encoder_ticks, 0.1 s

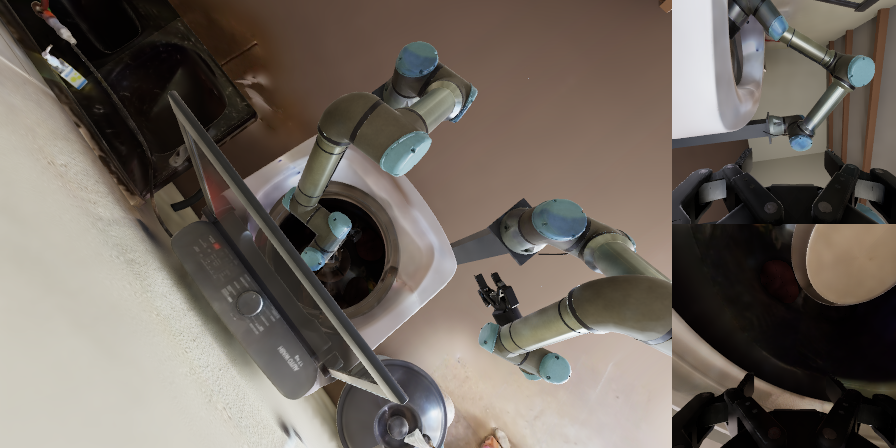R joints 102 -37 96 -111 -92 -205, 415 -93 407, -60 -17 -78, 54 -81 -24, 87. L joints 115 -58 126 -65 -142 -80, 213 319 666, -21 -98 5, -11 7 99, 88. Camera 607 87 1806, -11 -14 -98, -79 61 0
3205,1630,3139,787,996,-286,87,3358,1389,3485,1305,427,1142,88

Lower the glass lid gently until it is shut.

3061,1522,3126,919,1118,-195,87,3358,1389,3485,1305,427,1142,88
